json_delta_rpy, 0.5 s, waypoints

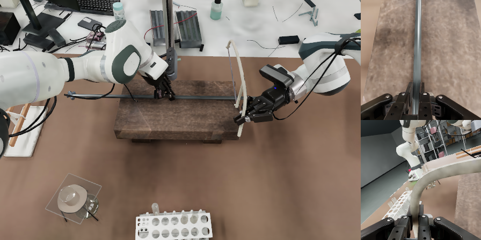R 454 -231 241, -48 84 -23, 85 38 -37, 12. L 618 -10 153, 0 -45 -89, -100 -1 1, 14. Camera -11 -29 932, 55 -2 -83, 1 -100 2

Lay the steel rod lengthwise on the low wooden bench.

{"right": {"position": {"x": 0.0, "y": 0.0, "z": -6.0}, "rotation": {"roll": -0.4, "pitch": -0.4, "yaw": 0.4}, "grip": 0.00}, "left": {"position": {"x": 0.0, "y": 0.0, "z": -4.0}, "rotation": {"roll": -0.3, "pitch": -0.2, "yaw": 0.0}, "grip": 0.00}}
